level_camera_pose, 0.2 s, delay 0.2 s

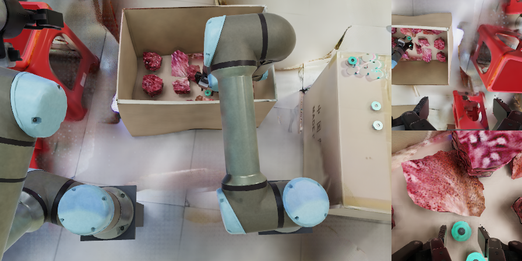R 60 1331 602, -6 99 -14, -90 1 43, 46. L -332 563 404, -1 88 48, -100 1 -4, 87. Camera 1377, 0 96 29, 100 0 0
R515833401494599486410501543046 L417641351499588548400501496087

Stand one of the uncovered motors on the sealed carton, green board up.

R515835400494599486410501543046 L417641351499588548400501496088
